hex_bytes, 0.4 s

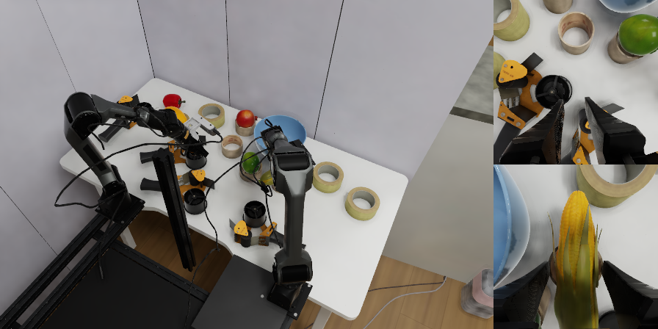R 139 1076 840, 25 96 10, 41 -1 -91, 76. L -167 1018 898, 28 91 31, 74 0 -67, 31. Camera 1144, 0 77 63, 100 -1 0

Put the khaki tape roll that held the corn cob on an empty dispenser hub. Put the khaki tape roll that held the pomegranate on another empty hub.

8077F97E97F77F97FC2D381B7F080C8087F77F78C8
